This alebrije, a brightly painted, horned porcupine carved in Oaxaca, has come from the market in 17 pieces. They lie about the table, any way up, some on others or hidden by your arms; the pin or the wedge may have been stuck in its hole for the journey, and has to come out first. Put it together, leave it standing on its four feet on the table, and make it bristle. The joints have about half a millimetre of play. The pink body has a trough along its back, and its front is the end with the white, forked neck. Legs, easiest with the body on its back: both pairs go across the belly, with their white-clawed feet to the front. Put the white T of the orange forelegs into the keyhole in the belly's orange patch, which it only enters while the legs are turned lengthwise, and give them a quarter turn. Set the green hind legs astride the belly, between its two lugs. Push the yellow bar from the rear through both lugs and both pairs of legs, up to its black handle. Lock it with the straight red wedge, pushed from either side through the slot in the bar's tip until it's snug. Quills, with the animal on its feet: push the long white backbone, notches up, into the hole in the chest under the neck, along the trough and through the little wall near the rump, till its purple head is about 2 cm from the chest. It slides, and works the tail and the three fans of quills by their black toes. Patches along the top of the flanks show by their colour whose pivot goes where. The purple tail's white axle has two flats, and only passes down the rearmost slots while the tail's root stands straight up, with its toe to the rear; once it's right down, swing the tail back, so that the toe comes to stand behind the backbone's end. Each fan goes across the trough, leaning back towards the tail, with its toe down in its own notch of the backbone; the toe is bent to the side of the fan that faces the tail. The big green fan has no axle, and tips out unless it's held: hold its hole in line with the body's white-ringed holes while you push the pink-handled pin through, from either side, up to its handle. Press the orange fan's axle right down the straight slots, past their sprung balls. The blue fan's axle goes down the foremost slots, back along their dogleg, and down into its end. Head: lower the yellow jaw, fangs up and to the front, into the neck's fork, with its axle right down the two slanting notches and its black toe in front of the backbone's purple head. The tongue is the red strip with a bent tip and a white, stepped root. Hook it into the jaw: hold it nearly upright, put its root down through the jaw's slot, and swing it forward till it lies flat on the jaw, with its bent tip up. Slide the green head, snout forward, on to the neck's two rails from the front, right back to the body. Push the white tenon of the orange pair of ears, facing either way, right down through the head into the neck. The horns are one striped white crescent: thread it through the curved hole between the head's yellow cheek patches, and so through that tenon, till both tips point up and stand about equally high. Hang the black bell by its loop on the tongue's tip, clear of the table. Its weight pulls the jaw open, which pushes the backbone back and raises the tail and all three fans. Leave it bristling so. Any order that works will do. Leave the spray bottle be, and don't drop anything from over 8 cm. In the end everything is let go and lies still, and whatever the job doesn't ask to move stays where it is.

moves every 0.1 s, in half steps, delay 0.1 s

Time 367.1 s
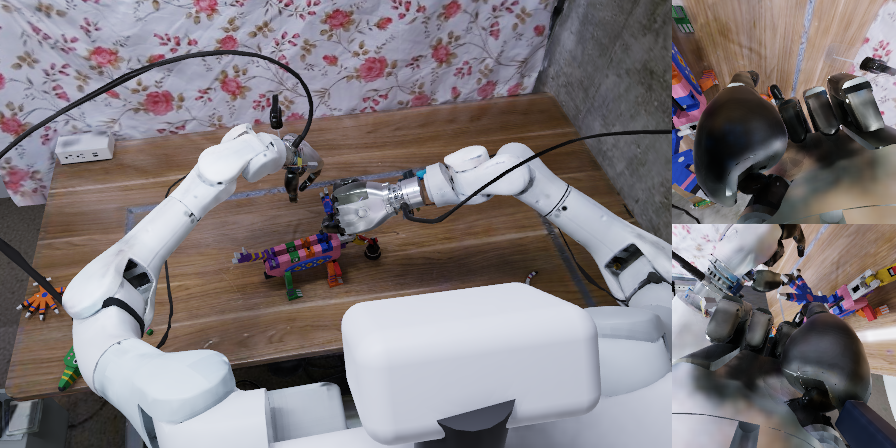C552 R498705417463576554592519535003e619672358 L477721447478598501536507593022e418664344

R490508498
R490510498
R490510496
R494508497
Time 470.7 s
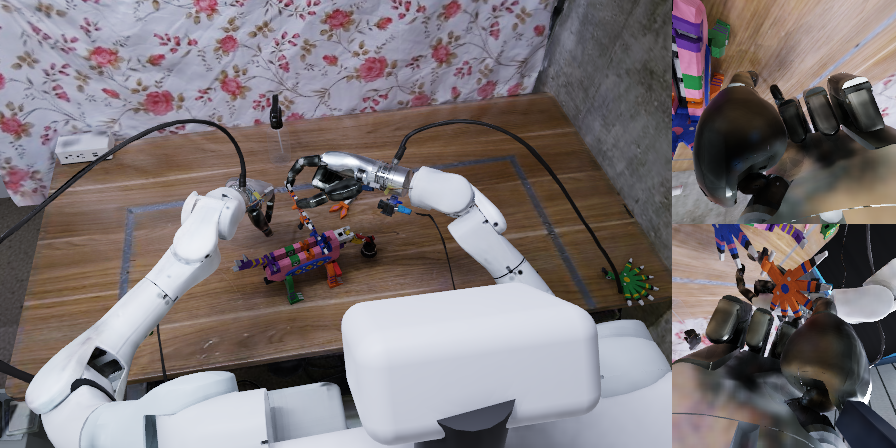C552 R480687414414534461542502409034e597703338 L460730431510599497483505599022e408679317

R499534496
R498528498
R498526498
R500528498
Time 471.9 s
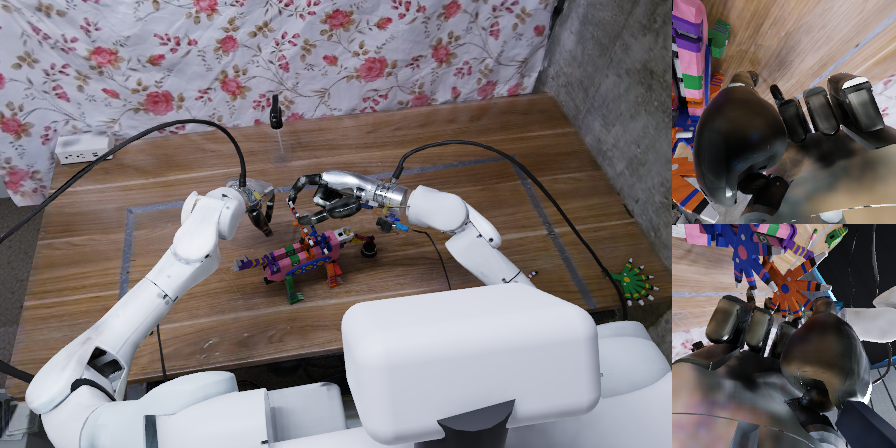C552 R480699414414534461542501409034e598704334 L460730431510599497483505599022e408679317

R498504498
R498504498
R498504498
R498504498
R498504498
R498504498
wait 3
R500504500
R502508500
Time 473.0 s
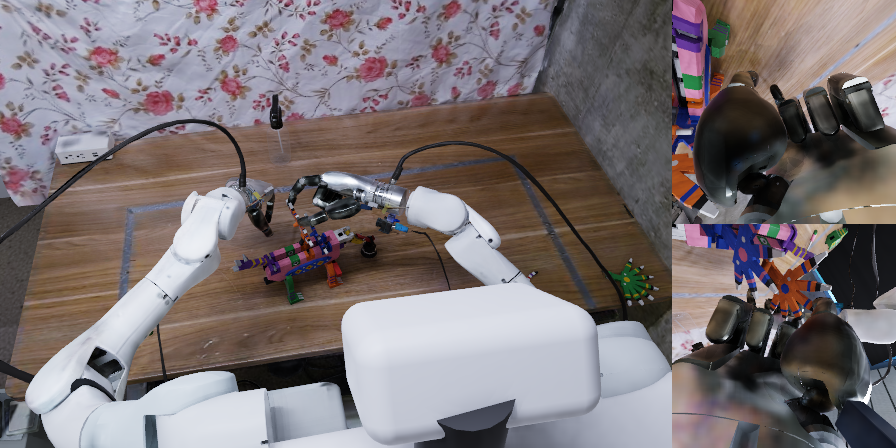C552 R479699414415534461542501409034e598704334 L460730431510599497483505599022e408679317

R502512500
R502516500
R502512500
R502512500
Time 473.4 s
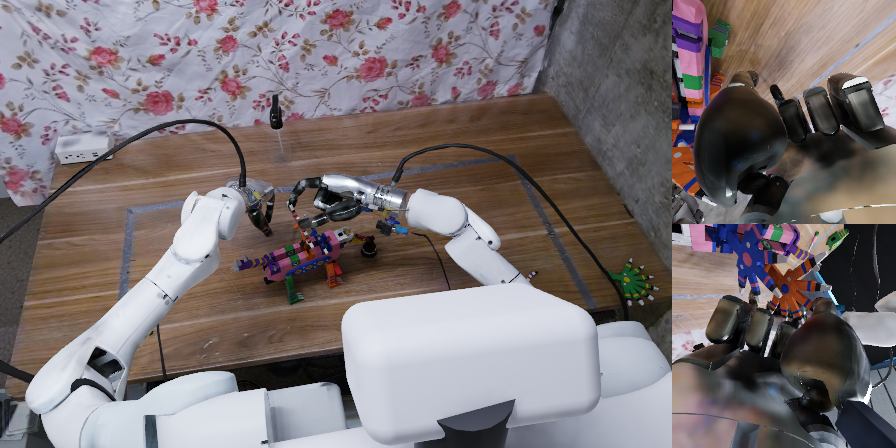C552 R480701414415534461542501409034e598704334 L460730431510599497483505599022e408679317

R502514500
R500514500
R500514498
R500514498
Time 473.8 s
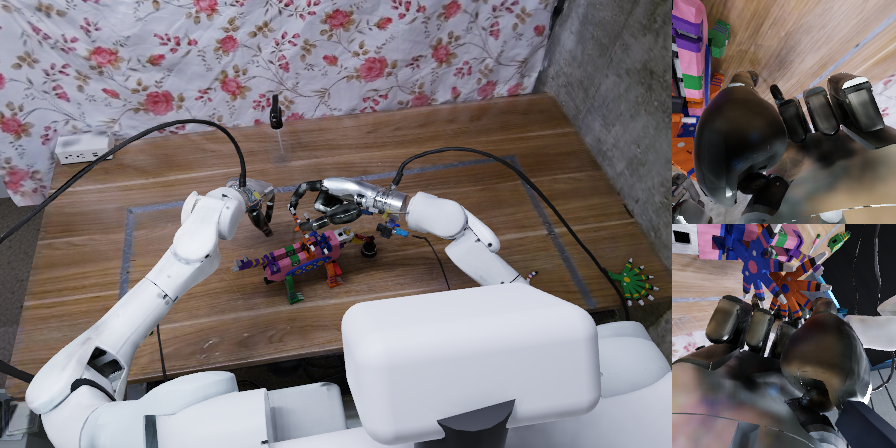C552 R480704414415534461542501409034e598704334 L460730431510599497483505599022e408679317

R500512500
R500512500
R500512500
R500512498
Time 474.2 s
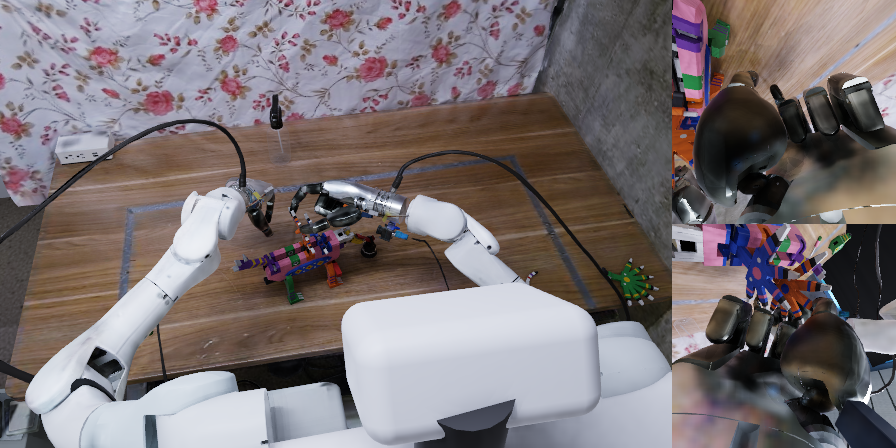C552 R480706414415534461542501409034e598705333 L460730431510599497483505599022e408679317

R498510498
R498510498
R500506500
hold
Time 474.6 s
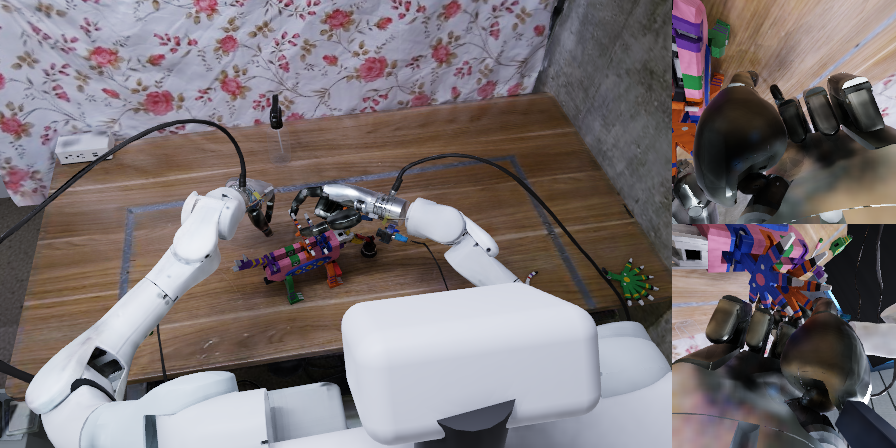C552 R480708414415534461542501409034e598705333 L460730431510599497483505599022e408679317

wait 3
R498500500
R496500497
R496504497
R496508497
R498512500
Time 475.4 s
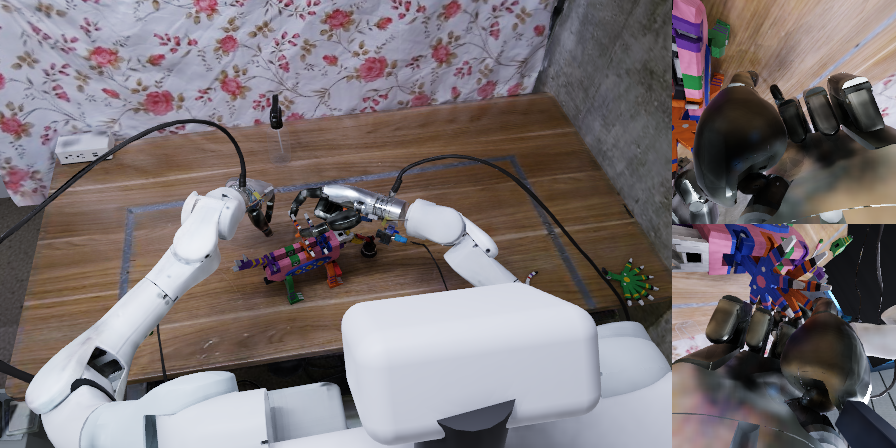C552 R480709414415534461542501409034e598705333 L460730431510599497483505599022e408679317

R498512500
R498512500
R500512500
R500514500
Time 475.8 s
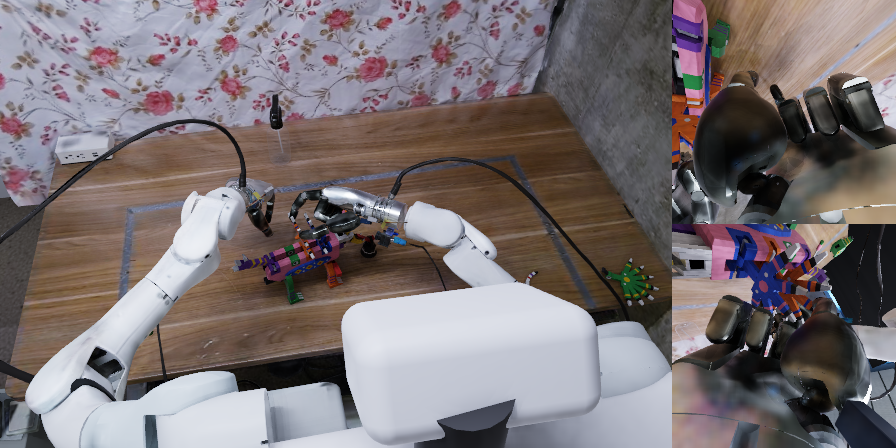C552 R480710414415534461542502409034e597705333 L460730431510599497483505599022e408679317

R500516498
R500516498
R500512500
R500506500
